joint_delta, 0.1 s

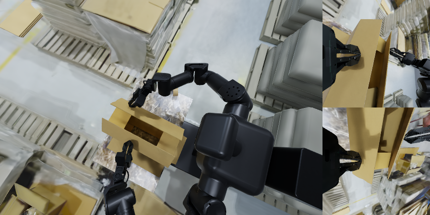R joints -47 -38 51 -110 7 44 51, 557 -48 328, 43 51 -74, 88 -7 47, 0. L joints 75 102 57 -116 57 13 -28, 444 179 330, 30 -69 -66, -94 -32 -9, 0. Camera 248 92 1204, 11 -24 -96, -91 -41 0

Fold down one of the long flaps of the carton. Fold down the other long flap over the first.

R497521513507509511493500 L512520497499508497524500
